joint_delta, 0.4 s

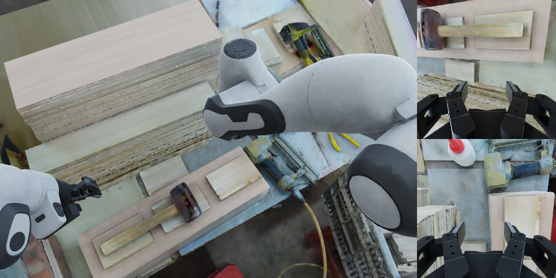R joints 19 39 -2 -104 2 142 48, 622 -151 226, 0 -1 -100, -97 -22 0, 55. L joints 67 33 -61 -143 33 163 100, 493 269 269, 14 -31 -94, -24 91 -34, 55. Camera 156 48 1097, 45 -13 -88, -27 -96 0

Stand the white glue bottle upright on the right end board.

R461530497551504479461500 L500500500500500500500501
